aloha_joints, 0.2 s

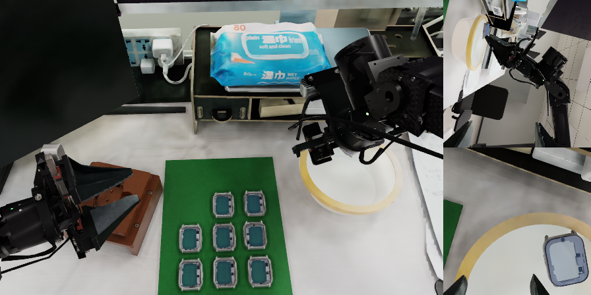R joints 16 109 86 -42 1 -1, 439 -174 98, 38 10 -92, 29 -96 2, 46. L joints -5 81 31 40 61 -90, 322 127 184, 40 -91 -9, 22 0 98, 48. Camera 72 19 604, 59 -3 -80, -5 -100 0
[-0.085, 1.419, 0.538, 0.698, 1.068, -1.575, 0.54, 0.283, 1.906, 1.503, -0.736, 0.014, -0.010, 0.52]

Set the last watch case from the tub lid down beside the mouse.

[-0.085, 1.419, 0.538, 0.698, 1.068, -1.575, 0.54, 0.215, 1.911, 1.531, -0.756, -0.066, -0.139, 0.51]
